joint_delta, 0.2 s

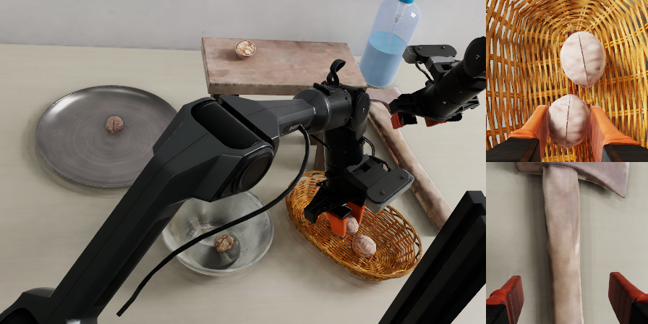R joints -9 110 -72 6 36 -9, 440 -281 91, 42 6 -91, 14 -99 0, 66. L joints -52 136 -111 -22 66 103, 251 -123 30, -20 -26 -95, -58 81 -10, 31. Camera -263 201 704, 68 -18 -71, -11 -98 14

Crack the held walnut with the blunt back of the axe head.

R500500500500500500501 L495423558496479494494
